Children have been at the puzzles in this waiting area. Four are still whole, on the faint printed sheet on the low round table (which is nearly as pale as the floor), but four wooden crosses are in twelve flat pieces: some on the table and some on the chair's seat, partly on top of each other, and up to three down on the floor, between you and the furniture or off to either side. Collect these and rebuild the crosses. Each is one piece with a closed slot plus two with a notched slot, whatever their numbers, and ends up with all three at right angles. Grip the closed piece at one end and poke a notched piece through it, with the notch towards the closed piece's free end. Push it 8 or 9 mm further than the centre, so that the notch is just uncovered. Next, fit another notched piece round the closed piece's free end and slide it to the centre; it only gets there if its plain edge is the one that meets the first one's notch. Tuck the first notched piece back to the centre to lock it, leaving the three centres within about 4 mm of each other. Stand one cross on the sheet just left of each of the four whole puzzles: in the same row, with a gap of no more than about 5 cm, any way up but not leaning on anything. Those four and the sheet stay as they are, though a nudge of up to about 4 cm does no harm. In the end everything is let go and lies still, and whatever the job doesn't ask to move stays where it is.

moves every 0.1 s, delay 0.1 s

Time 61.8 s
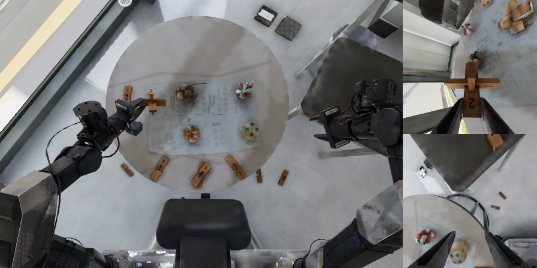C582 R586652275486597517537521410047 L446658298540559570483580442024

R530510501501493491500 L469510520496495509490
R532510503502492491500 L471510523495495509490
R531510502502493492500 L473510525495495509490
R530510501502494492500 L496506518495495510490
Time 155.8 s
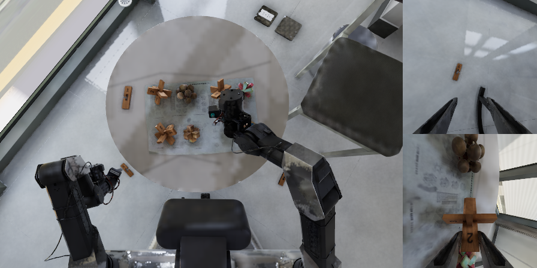C582 R519668308500565576487425565024 L398736235502596529548473583047

R501503500 L507502498499501498500
R501502500 L508502498499501497500
R501502500 L508502498499501497500
L506501498
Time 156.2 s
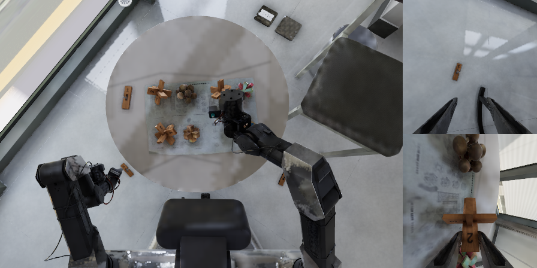C582 R519668308500565576487425565024 L399736235503596529549473583047

L504501498
L502500499
hold
hold
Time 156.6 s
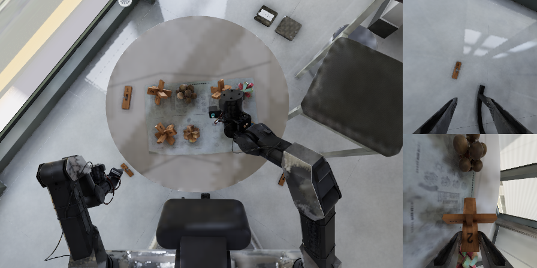C582 R519669308500566575486425565024 L400736235504596529549473583047

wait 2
R500500500500500500526 L499506500499501501500
R500500500500500500526 L497512500498502502500
R500491493500500500522 L495520499497503502500
R500482486500500500505 L494524498497504503500
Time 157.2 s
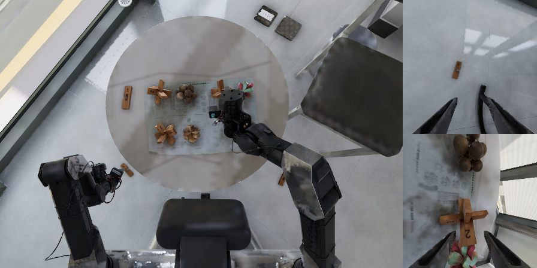C582 R519669307501566575486426565049 L400740235504596527551475582047

R504473480499504503500 L494525497497504503500
R507465477499508506500 L495525495496503503500
R509468478500508505500 L495523496496503502500
R514477476500508505500 L496522496497503502500
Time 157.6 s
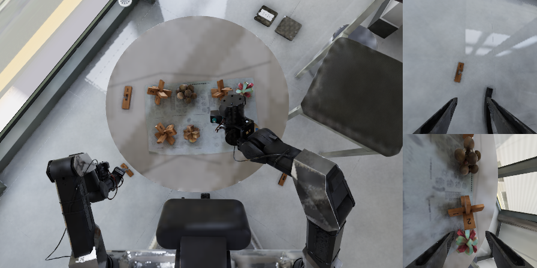C582 R521660299504567574495426567049 L397748235502597523556480580047

R520486472499509505500 L495521497497503502500
R524489470498509505500 L495522496497503503500
R517490479499506504500 L496515497498502502500
R517489479500507505500 L497516497498502502500
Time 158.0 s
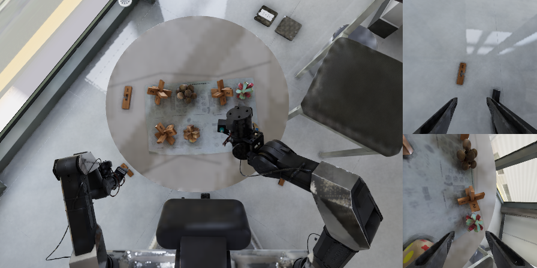C582 R528657289509569572507428569049 L396755234500598521559483579047

R520491474499509506500 L495518498497503502500
R522491469498509505500 L495521498497504503500
R516490479499507504500 L496515497498502502500
R516491479500506504500 L497516497498502502500
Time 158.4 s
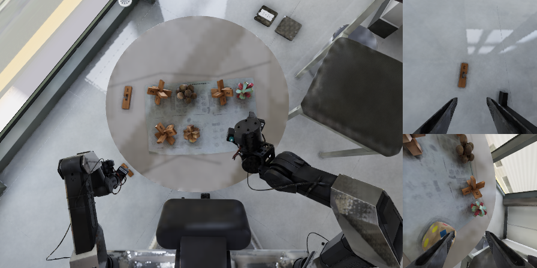C582 R535655280512571569520430568049 L394761234498598519562487577047

R520494474499509505500 L496519497497503502500
R523494468498510505500 L495521498497503502500
R516492479499506504500 L496515497498502502500
R516497480500506504500 L496516497498503502500
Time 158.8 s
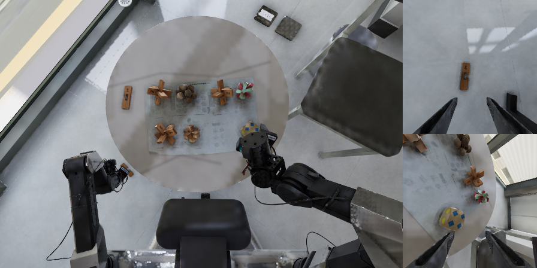C582 R542654270516574566531433567049 L393767234496599516565490575047

R520504475499509505500 L496518497497503502500
R524507470498509505500 L496521497497503503500
R517502480499506504500 L497516497498502502500
R518507483499507504500 L498516496498502502500
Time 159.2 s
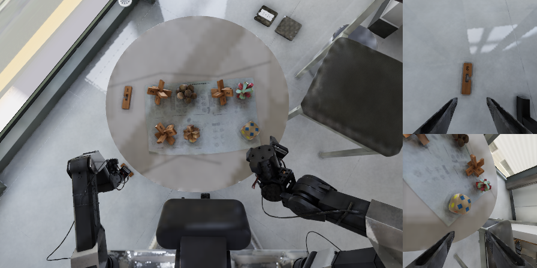C582 R549657260519576562543436564049 L392773234494599514568494573047

R520515481499509505500 L497517497497503502500
R524521477498510504500 L497520498497504502500
R517514485499507503500 L497514498498502502500
R515517489499507503500 L498513497
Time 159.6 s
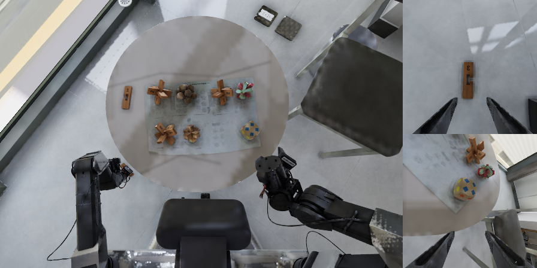C582 R556664253522578559553440560049 L391779234493599512570497571047

R516524489499510505500 L498514497499502501500
R520531485497511504500 L498515498498502502500
R515521489498507502500 L499511496
R513523491498507503500 L500510498
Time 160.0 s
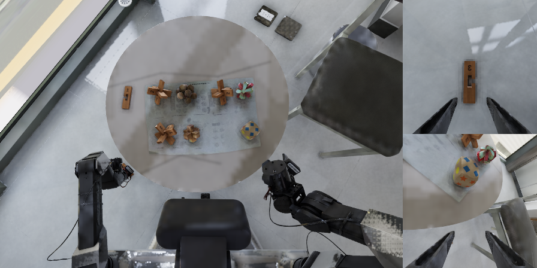C582 R561672249523580555563445554049 L390783233491599510571499570047

R514529491498509505500 L499510498
R518536488497510503500 L499511499
R514526491497507501500 L499508498
R513526491497507502500 L499504498
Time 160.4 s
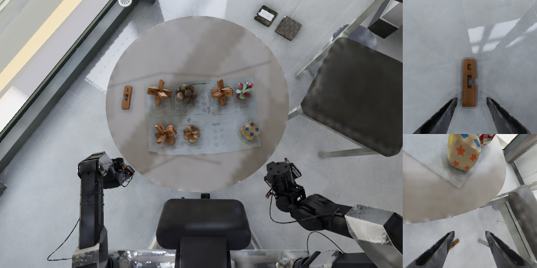C582 R566683246524583551572450547049 L390786234491599510572499570047

R514530492498510505500 L499502498
R518537488497511504500
R513527489496507501500
R513527489496507501500
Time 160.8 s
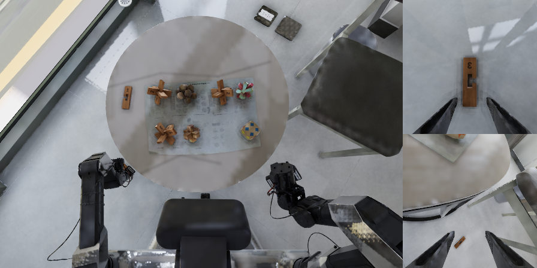C582 R571693243525585546580455539049 L390787233491599510572499570047

R513531491497509504500
R518538487496511504500
R514529488496507502500
R513528488496507502500
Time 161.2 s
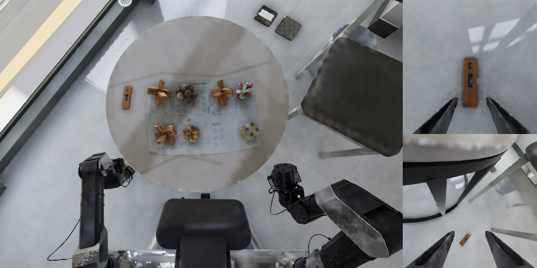C582 R575704241525587542587461530049 L390787233491599510572500570047

R514531489497509504500
R517537487496511504500
R514529487495507502500
R513529487495507502500
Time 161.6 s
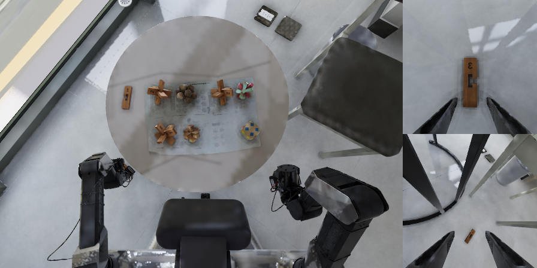C582 R580714238524590538592467520049 L390787233491599510572500570047

R514532488497509504500
R517538486496511504500
R514529485495508502500
R513528487495507503500
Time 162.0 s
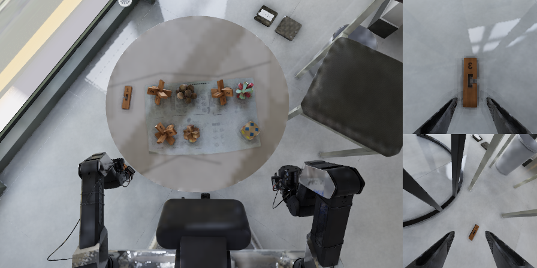C582 R585725234523592532596472510049 L390787233491599510572500570047

R513531490497509505500
R517537488497511504500
R513528488496508502500
R512528487496508503500
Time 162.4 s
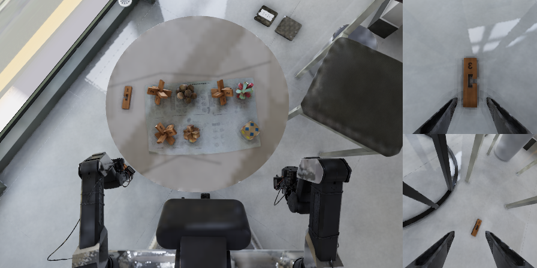C582 R589736231521594528598478500049 L390787233491599510572500570047

R513531490498509505500
R517537488497511505500
R513527488496508503500
R512527489497508503500
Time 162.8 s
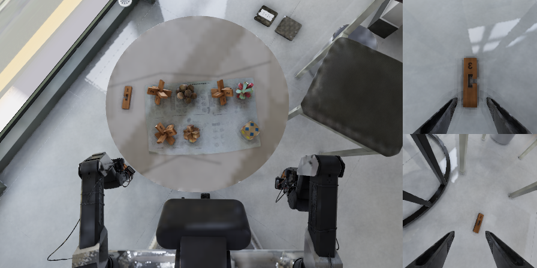C582 R594746228518595524598484489049 L390787233491599510572500570047

R513531490498510504500
R516537488497511505500
R512526489497507503500
R512526489497507503500
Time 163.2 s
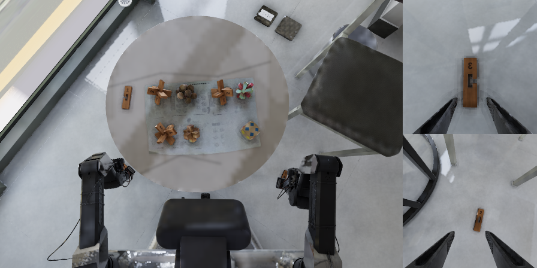C582 R599757226515597521597490478049 L390787233491599510572500570047

R512531490497510505500
R515536490498511505500
R511526490498508503500
R510527489497508503500
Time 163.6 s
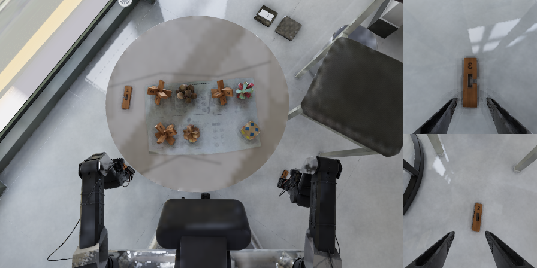C582 R603768223511598517594495467049 L390787233491599510572500570047

R509529491497508504500
R509528493498508504500
R508524491498507503500
R506516494499505502500
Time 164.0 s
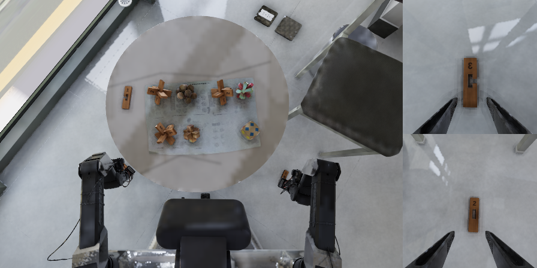C582 R606777221508599514591499458049 L390787233491599510572500570047

R503514496499503501500
R501513497
R500512498
R500510497499502501500
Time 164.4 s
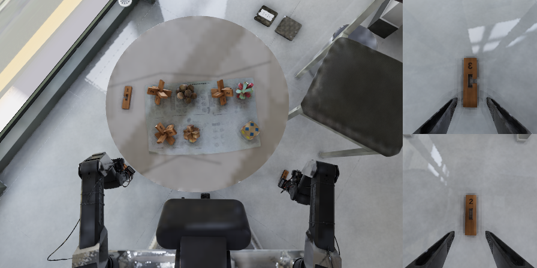C582 R607782220507599514590500456049 L390787233491599510572500570047

R500509498
R500509499
R500509499
R500508498499501501500
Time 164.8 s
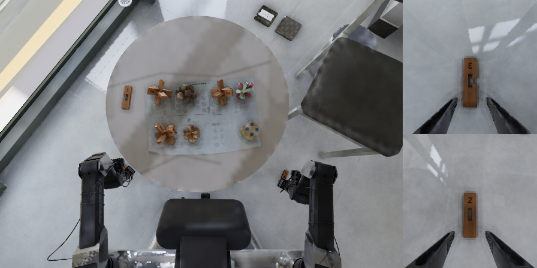C582 R607785220507599513589500455049 L390787233491599510572500570047

R499505499
R499503499
R500501500
hold
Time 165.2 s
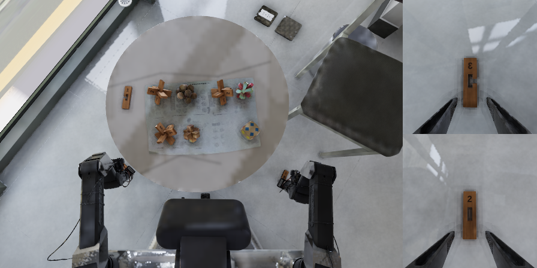C582 R607786220506599512589500454049 L390787233491599510572500570047

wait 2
R499505499 L501504499501501500500
R498509499 L501507497
R497510498 L502509495500502500500
R498507497 L502507495
R497506498 L502506498
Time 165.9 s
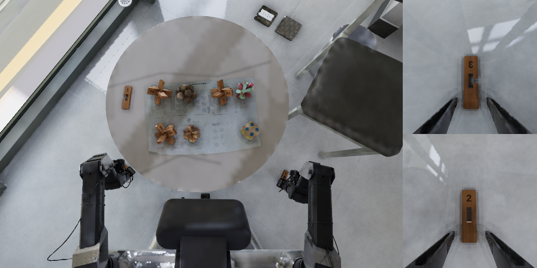C582 R607789220506599513589501454049 L390789232491599510573499569047

R498507499 L501507499
R499508499 L501508499
R499508498 L502508497
R499505498500500499460 L502505497500501500460
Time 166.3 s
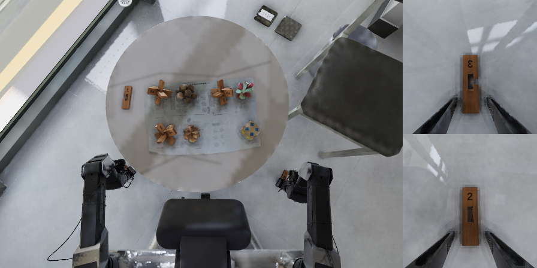C582 R607791220506599513589501454049 L390791232491599511573499569047

R499503499500500499460 L502502498500501500460
R499501499500500500464 L501501499500500500467
R499500500500500500476 L501500499500500500477
R499501500500500500476 L501500499500500500477
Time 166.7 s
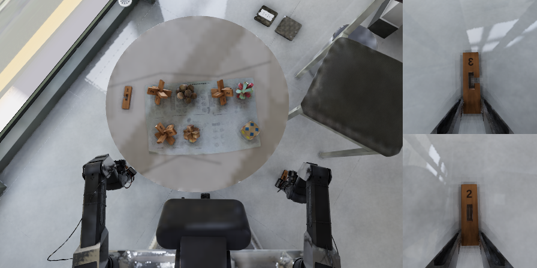C582 R607792219507599512588500453024 L390792232491599511573499568024

R499501500500500500476 L501500499500500500477
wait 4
R499491500 L501489500
R499481500 L501478500
R492467502501504504490 L501461504502506503490
R488458510504509508490 L500448512505512507490
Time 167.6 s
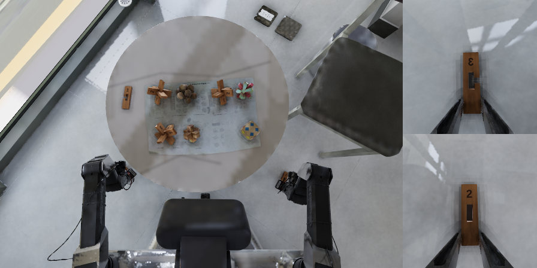C582 R605787217504599511587502451024 L391786230490599512575500566024

R481452514504511510490 L501439515507515508490
R477449515503512511490 L504435517508515508490
R474449517503512511490 L504434517508515508490
R472449519503511511490 L505434517507516508490
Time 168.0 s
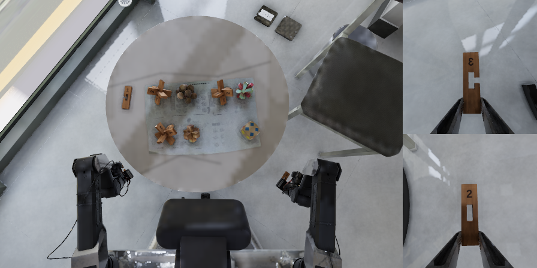C582 R596769221492599515575516436024 L392764234483596523588505548024

R471450518503511512490 L504434516507515508490
R471449517502511512490 L504433517508515508490
R472448517501511512490 L504433516508515509490
R473447517501510513490 L505433516509515509490
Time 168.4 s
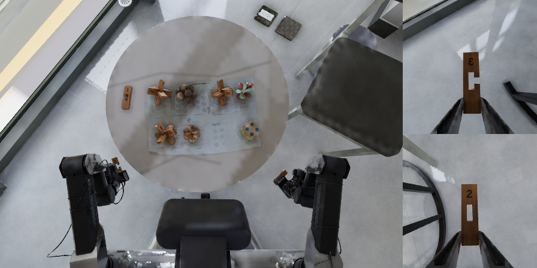C582 R585751225477596518558528424024 L394741237478591534595512528024

R475446517500510513490 L505433516509515508490
R477446517499511512490 L505433515508515508490
R478444518499510512490 L504431516509515508490
R479443518499510512490 L505430517510516508490
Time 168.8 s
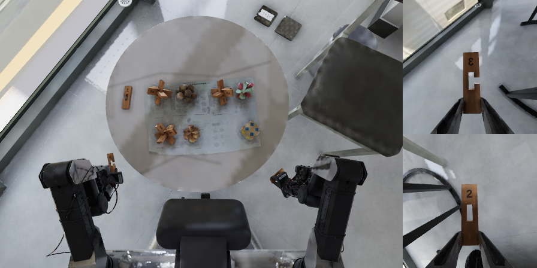C582 R575733229463591518539533414024 L396718241478586546597522507024

R482442518499510512490 L508430516510516508490
R483441518499509512490 L511429517511515508490
R485441518498509512490 L519430518512515508490
R486440520498509512490 L526430518512516509490
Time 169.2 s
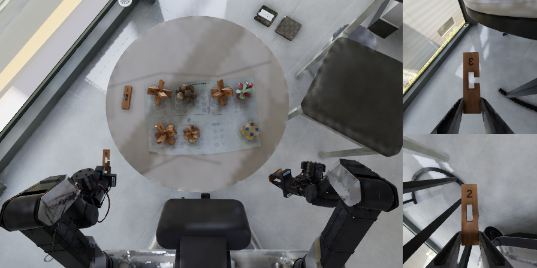C582 R568713233449584517519530406024 L400697244480581555594532488024

R486440519497509512490 L536434518513518508490
R486441518496509512490 L544437519514518507490
R486442516495508511490 L552446515512518506490
R487442515495507511490 L558454513511519505490
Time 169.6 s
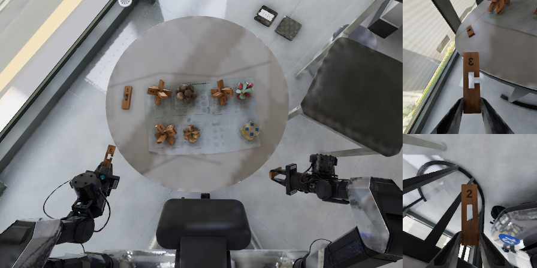C582 R562692238437576516501521402024 L414677248482572567584547473024

R488450514495506510490 L555466510508517503490
R490458512496505508490 L549476506506515502490
R490464510496504507490 L543481504504513502490
R493476506498502504490 L530488502502509501490
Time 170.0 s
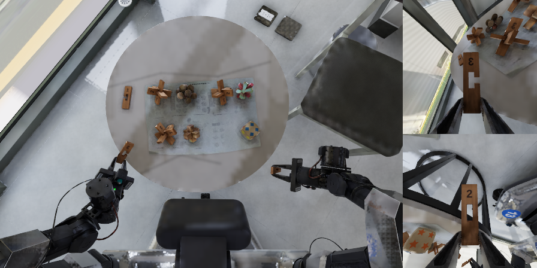C582 R557676242429569514490510401024 L431666251490564576575555463024

R491476508498502505490 L530489503502509502490
R488473509494503507490 L532487503503510504490
R486468512494503507490 L539485504503512504490
R490478508497501505490 L528490502502508502490
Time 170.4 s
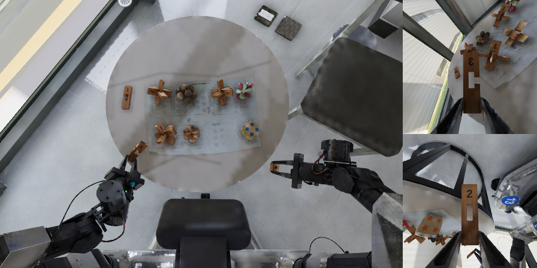C582 R553666245424564512485501401024 L442661252496561579566561456024

R488479510497501505490 L529491502502508502490
R485478513493503506490 L532489504503510504490
R481474516493502507490 L539486505504511504490
R487483510496501505490 L527492503502507503490
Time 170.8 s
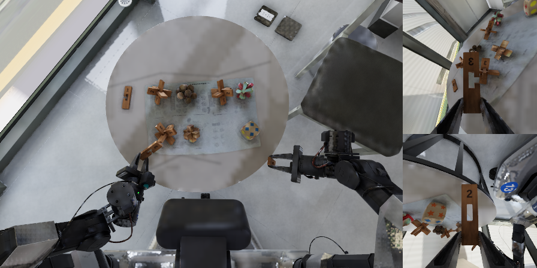C582 R548657250419558511481492402024 L453656254503557582558566452024

R485487511496501505490 L528494504502508503490
R482485515493502506490 L532493507503509505490
R478482520493501507490 L538492508503510505490
R485489513495500505490 L527497505501507504490
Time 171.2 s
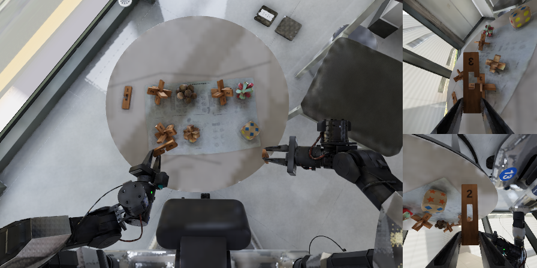C582 R542651256415553509479482404024 L465653256509554584548571449024

R484492513494500505490 L526500508502507503490
R480492517491501506490 L531501513503509505490
R476490522492501507490 L537503516503510505490
R483495514494500504490 L525505510501507504490
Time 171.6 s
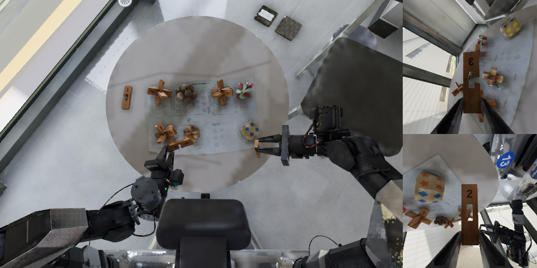C582 R535647263412546505479470407024 L476652260516551585538576447024

R484497514494499504490 L522510512502507504490
R481495518492500505490 L525512518503509505490
R477495521491501506490 L527516523503509506490
R484499513494500504490 L518515516501506505490
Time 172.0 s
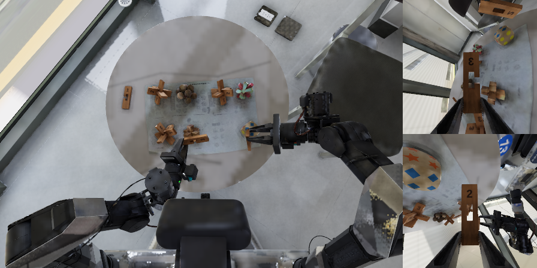C582 R528644270409541502480460411024 L486654266524548584528580446024

R488500510496499503490 L516512513501505504490
R489498510495500502490 L518509512502506504490
R489497510496500502490 L518507512502505504490
R491499507497499502490 L515508509501504504490
